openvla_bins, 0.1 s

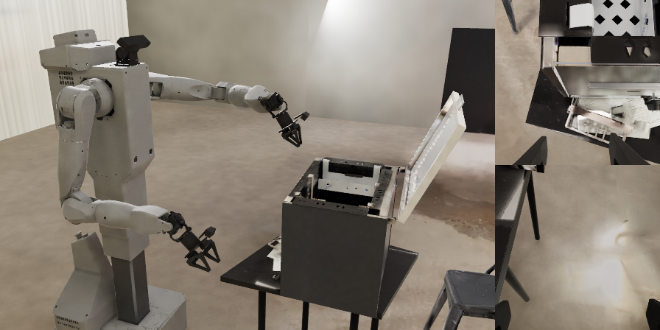R -130 368 1686, 71 70 -10, -33 20 -92, 89. L 219 -93 1954, 53 85 9, -36 32 -88, 41. Base. Camera 1030, 0 -94 -34

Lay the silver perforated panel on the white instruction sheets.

128 128 128 128 128 128 253 128 128 128 128 128 128 115 131 126 128
